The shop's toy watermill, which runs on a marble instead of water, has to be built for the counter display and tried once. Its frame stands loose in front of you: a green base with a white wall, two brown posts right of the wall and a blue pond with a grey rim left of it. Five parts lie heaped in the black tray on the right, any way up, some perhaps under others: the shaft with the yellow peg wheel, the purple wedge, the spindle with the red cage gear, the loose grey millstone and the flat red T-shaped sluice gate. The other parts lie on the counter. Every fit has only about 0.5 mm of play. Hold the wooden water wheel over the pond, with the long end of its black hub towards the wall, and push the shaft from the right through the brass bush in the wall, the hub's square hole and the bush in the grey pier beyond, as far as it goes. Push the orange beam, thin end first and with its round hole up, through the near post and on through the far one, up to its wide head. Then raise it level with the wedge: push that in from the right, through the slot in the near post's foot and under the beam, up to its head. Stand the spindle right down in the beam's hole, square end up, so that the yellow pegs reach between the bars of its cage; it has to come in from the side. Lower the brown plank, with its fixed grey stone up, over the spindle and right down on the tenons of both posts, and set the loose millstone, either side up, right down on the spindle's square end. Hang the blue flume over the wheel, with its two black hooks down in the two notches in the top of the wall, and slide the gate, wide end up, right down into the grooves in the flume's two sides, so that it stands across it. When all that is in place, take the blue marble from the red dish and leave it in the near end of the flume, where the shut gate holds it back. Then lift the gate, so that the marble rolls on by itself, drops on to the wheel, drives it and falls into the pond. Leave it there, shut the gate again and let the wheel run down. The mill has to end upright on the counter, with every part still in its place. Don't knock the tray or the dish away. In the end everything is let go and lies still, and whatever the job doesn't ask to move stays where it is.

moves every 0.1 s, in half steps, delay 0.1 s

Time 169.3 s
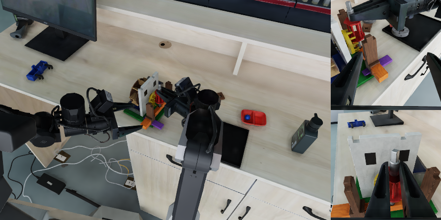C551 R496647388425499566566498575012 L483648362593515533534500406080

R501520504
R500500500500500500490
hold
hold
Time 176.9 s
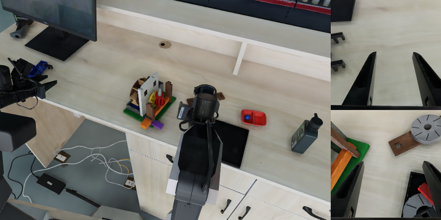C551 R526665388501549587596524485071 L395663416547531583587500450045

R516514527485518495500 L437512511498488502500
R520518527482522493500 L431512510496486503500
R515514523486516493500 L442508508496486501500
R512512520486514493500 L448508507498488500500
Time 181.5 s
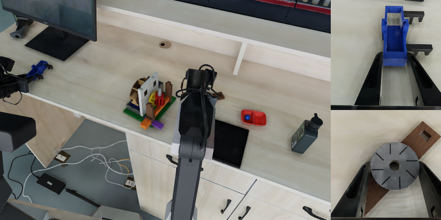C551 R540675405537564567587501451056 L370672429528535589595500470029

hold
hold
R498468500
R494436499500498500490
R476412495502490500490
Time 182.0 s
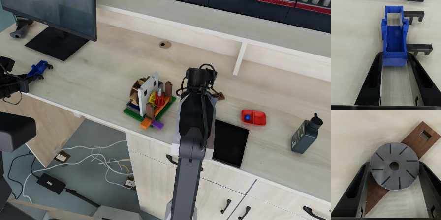C551 R540673404537567565587499451056 L370672429528535589595500470029

R461400490506484499490
R444402475504476501490
R432404465504472501490
R430404455504472499490
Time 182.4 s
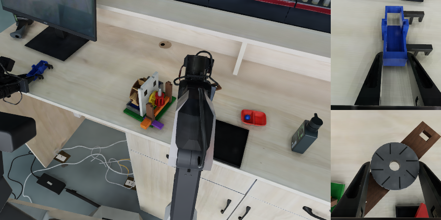C551 R531657400526567569594500465056 L370672429528535589595500470029

R429408451506470499490
R430420455506470501490
R430430457504468501490
R430448469504466499490
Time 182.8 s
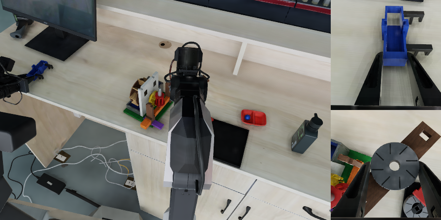C551 R518644391510567573599500486056 L370672429528535589595500470029

R432460479506468499490
R455478489504480499490
R458488496502480500490
R455492501502478500490
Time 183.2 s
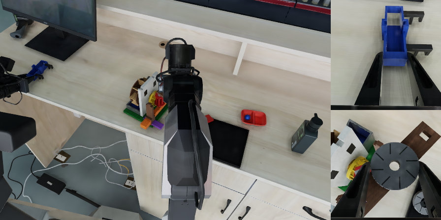C551 R508639389498566575600500503056 L370672429528535589595500470029

R456494503502480502490
R468496503502486502490
R475498499502488500490
R475498499502488500490
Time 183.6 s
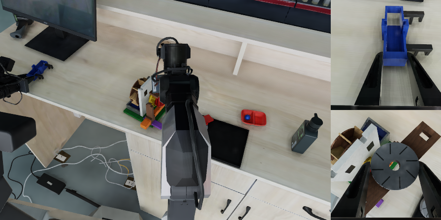C551 R502638389489565575599500514056 L370672429528535589595500470029

R475498499502488500490
R478500500502490500490
R480502500502490500490
R485502499500494500490
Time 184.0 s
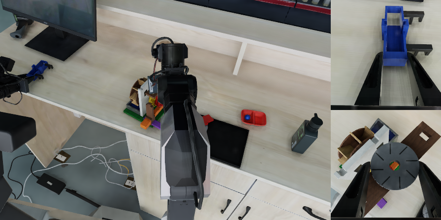C551 R499638389484564575598500521056 L370672429528535589595500470029

R492506500
R496512499
R496510499
R496504499
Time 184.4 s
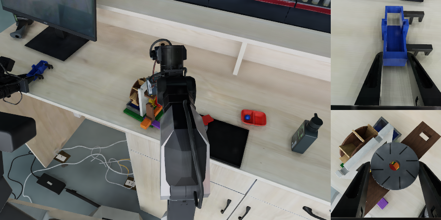C551 R498640389484565574598500522056 L370672429528535589595500470029

R496496499
R496496499
R496496499
R496496499
R498496498
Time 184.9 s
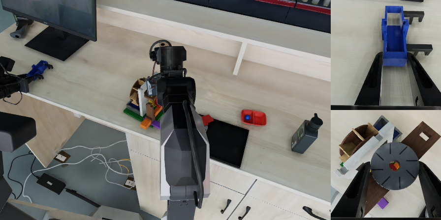C551 R498640389483564575598500522056 L370672429528535589595500470029

hold
hold
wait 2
R495504497
R493508493501502504490
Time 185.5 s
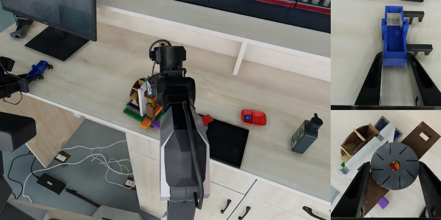C551 R497640389483564575598500522056 L370672429528535589595500470029

R495510495
R500508498
R502506500
R502508500
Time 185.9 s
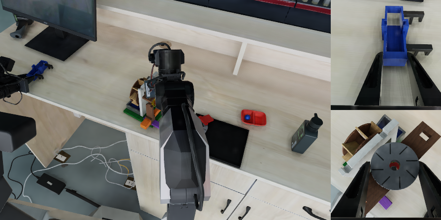C551 R497642388483564575598501521056 L370672429528535589595500470029

R502506500
hold
hold
hold
